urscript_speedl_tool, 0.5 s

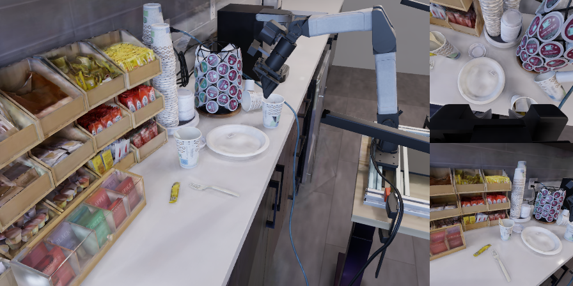R 185 515 1230, -49 86 10, 22 1 98, 40. Camera 681, 0 50 86, 100 0 0

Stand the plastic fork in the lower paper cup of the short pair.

speedl(in_tool([0.009, -0.107, 0.041, 0.09, 0.00, 0.08]), a=5)
rq_move(113)
